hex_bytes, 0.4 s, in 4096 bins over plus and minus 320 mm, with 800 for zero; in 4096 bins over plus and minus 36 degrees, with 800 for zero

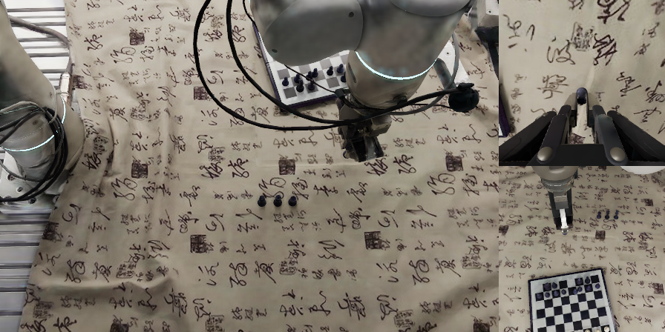R 169 784 340, 1 100 0, 25 0 -97, 9. Camera 836, -1 93 37, 100 1 0

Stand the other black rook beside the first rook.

62196E8428058187C5FFB
